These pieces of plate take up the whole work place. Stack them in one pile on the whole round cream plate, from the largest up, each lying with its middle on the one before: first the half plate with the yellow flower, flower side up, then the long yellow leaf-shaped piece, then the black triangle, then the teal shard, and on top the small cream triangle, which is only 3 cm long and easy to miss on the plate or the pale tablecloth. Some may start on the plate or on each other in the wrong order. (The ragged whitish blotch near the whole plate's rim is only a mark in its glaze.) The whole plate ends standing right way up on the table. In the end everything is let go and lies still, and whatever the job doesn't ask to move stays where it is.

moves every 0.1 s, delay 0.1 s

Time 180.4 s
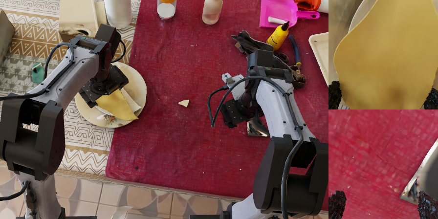C568 R566712330499600504592499539073 L470715346502600502577497563082

R538492508512506502500 L496493516509498501500
R533491509511505501500 L496492516509499502500
R525496511512504501500 L496492515509499502500
R518502512511503501500 L496493513508499501500
R517505511511503501500 L497493509506499501500
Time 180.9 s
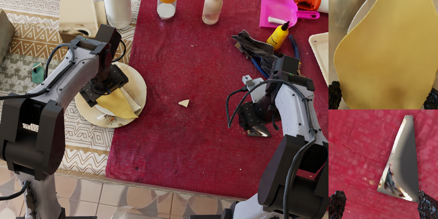C568 R578714328497600507596500529073 L470716348501600506577496564082

R517505512510504500500 L499492506504500500500
R515504513510503500500 L500491504503500500500
R511504514509501500500 L501491503
R508505513508500500500 L501492502
R506506512507500500500 L501492502
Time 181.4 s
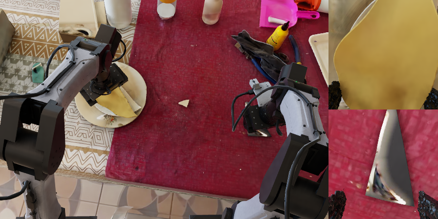C568 R581717328497599510597500525073 L469716349500600507577496564082

R505507511506500500500 L501492503
R505507511506500500500 L501494502
R505504511506500500500 L501497502
R505501511507500500500 L501498502
R505499511507500500500 L501498502
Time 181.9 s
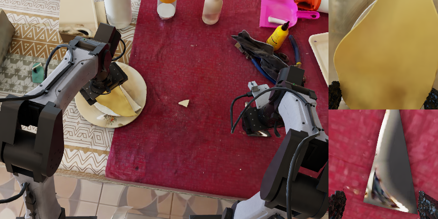C568 R581720328497599510597500525073 L469714349500600509577494564082

R505498511506500500500 L501498501
R505497510506500500500
R505497510506500500500
R504497509505500500500
R503498507504499500500
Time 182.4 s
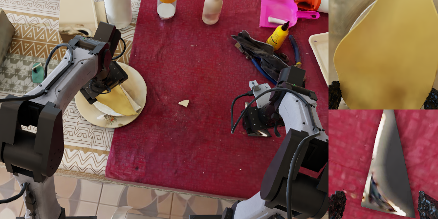C568 R582720330497599514597499524073 L470714350500600510577493564082

R501498504
R501499502
hold
hold
hold
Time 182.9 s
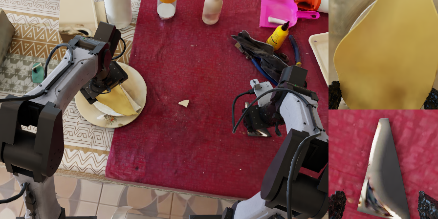C568 R582720331497599516597499525073 L470714350500600510577493564082

hold
R500505499498501501500 L498506501498502500506
R501511498496501501500 L496512502497504501500
R501515498494501502500 L497515502497504501500
R501517499494500502500 L496519500495503502500
R501513501495500501500 L496521500495502502500
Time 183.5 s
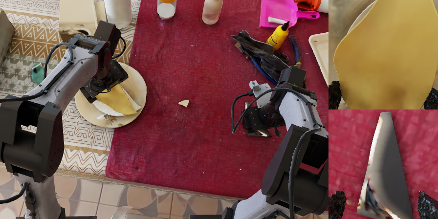C568 R582724330495599511597502525073 L470713351501599510578493562082

R502509504 L496522500494502502500
R502506505498500500500 L496522499495502502500
R502507504 L496520498495502502500
R502507503 L495518498495502501500
R501507501 L495518498495502501500
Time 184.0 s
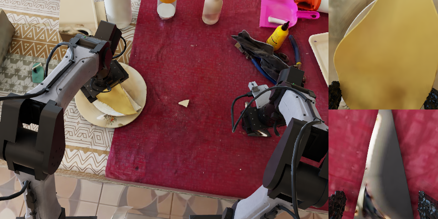C568 R582725330495599510597502525073 L470714351500600510578494562082

R501507501497500500495 L496518498495501501514
R501507501497500500495 L496518498495501501513
R500506499497500501492 L497516498496501501509
R499506498497500501492 L498511498
R498506498498500501492 L500506499
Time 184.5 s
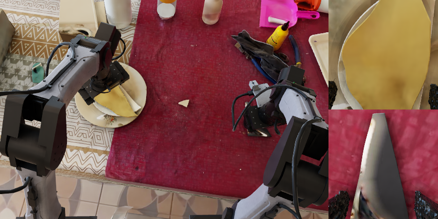C568 R583725331496599510597501525064 L469718351499600506579497562093

R496506498498500501492 L500503499
R496506497498500502492 L500503499
R495505496498500502492 L500503499
R494505496498500503492 L500503499
R493505495498500503492 L500503499
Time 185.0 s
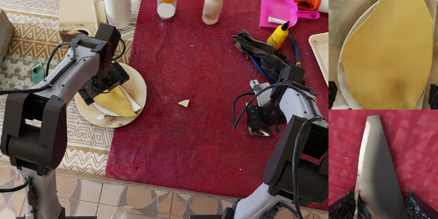C568 R584725332498599511597500525049 L469718351499600506579497561093

R493505495497500503492 L500503499
R493505494497500503492 L500503498
R494505494497500503495 L500502498
R494505494497500503495 L500501498
R494494494500500502506 L502490497502500499500
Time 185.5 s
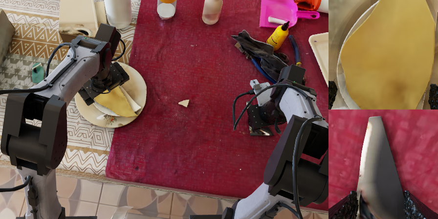C568 R584725332498599511597500525047 L469719351499600506579497561093

R493483495503500501500 L504480495504500498500
R493470495504499501500 L504468495506501498500
R492456495505497501500 L504454498508503498500
R485447498505495500500 L491451504507506498495
R477442503505493499500 L477456507504508500495
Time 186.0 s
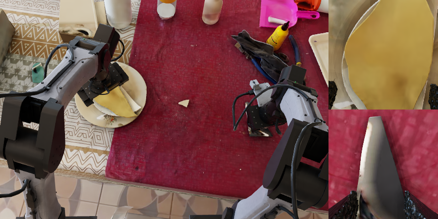C568 R582721331495599511597502526047 L468714350500600508580495560092

R472441506505492498500 L467461512502510500492
R462454505504492499500 L461469513501510501492
R457465503503494499500 L462477512500512501492
R455474502503496499500 L463486510498512501492
R467477503504499499500 L474492506498511501492
